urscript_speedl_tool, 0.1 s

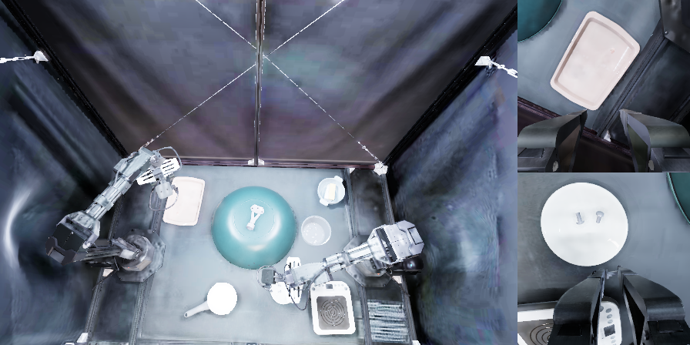R 152 1178 115, 3 100 2, 7 -2 100, 12. L -337 1029 464, 0 100 2, -89 1 -46, 35. Camera 1236, 2 90 44, 100 -2 0

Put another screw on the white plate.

speedl(in_tool([0.002, -0.002, 0.115, -0.03, -0.04, -0.01]), a=5) # right
rq_move(228) # right
speedl(in_tool([0.000, 0.000, 0.000, 0.00, 0.00, 0.00]), a=5) # left
rq_move(109) # left
